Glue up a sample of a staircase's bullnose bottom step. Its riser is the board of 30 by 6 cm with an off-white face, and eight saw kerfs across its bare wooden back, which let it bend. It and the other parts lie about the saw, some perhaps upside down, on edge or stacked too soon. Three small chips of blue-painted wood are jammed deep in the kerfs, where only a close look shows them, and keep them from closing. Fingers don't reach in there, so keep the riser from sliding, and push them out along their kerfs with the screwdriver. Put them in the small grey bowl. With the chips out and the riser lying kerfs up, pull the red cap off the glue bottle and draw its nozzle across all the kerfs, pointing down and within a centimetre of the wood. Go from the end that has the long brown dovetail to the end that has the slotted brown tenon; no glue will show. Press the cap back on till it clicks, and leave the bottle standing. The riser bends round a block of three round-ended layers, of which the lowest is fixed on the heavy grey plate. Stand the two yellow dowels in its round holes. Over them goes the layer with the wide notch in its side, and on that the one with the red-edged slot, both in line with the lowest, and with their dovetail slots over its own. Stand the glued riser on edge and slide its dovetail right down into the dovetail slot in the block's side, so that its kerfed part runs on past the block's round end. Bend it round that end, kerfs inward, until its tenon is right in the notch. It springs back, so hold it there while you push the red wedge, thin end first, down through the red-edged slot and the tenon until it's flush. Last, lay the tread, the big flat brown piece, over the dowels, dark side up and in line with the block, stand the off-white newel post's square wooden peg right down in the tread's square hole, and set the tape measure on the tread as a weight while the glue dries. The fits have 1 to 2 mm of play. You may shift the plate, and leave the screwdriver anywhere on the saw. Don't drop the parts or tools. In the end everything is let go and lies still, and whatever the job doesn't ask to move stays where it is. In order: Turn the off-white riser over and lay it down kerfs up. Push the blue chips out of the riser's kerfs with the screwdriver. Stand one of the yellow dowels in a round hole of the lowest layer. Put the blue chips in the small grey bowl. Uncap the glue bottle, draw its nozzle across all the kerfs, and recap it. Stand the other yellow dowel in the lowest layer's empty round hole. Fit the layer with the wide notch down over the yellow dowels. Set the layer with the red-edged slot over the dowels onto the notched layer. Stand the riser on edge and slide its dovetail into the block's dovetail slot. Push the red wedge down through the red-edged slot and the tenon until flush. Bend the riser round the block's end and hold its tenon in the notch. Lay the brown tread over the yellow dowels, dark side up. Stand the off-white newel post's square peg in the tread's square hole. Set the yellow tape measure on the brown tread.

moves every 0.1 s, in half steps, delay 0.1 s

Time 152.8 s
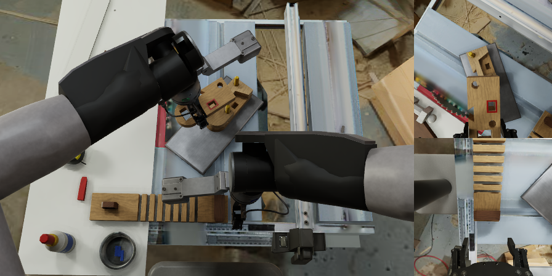C571 R515710286497600500502501600069e579598267 L494699335506599514556508417055e432613275

L539518522494476498490
L543520518494480498490e573496513
L523510513496488500490e552482504
Re494490496 L513504517500490502490
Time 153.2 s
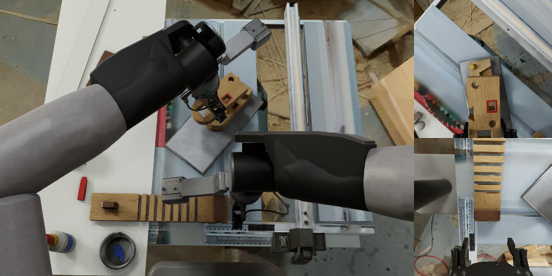C571 R514710286497600500502501600069e579598267 L502703338506599510567503426055e443614278

Re494490496 L517504515498488500490
L521508511498488498490e544496502
L516508509498490500490e540492500
L509502514500492502490
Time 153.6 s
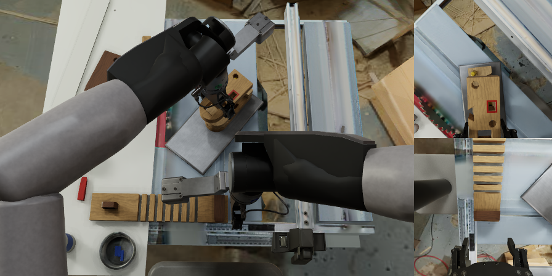C571 R514710286497600500502500600069e578597267 L505704340506599508573501431055e450613278

L510502510498494500490
L510506506498494500490
L512506505498494498490
L510506506498494500490
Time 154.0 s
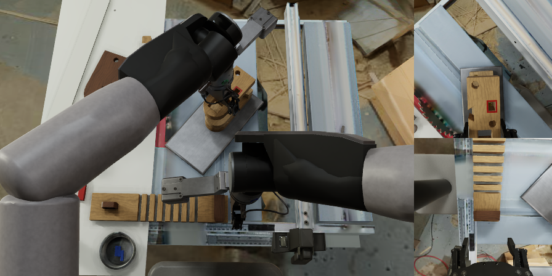C571 R514710286497600500502500600069e578597267 L508705342506600507576501435055e455613279

L504504504
hold
hold
hold
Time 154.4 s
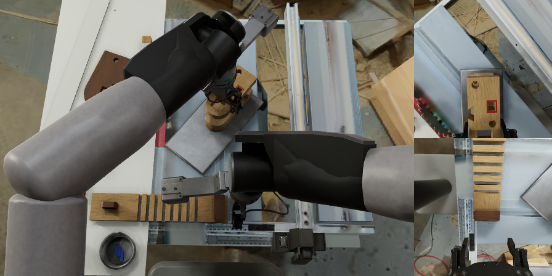C571 R514710286497600500502500600069e578597267 L509705342505600507577500436055e457614279

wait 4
L500504500
L498508500
L498510500
L500510500
L500510500
L500510500
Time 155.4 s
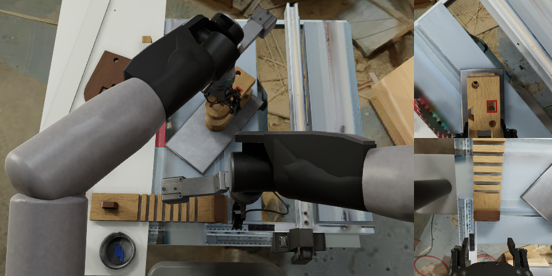C571 R514710286497600500502500600069e578597267 L508707342505600507577500437055e457615279

L500512500
L500512500
L500506500
hold
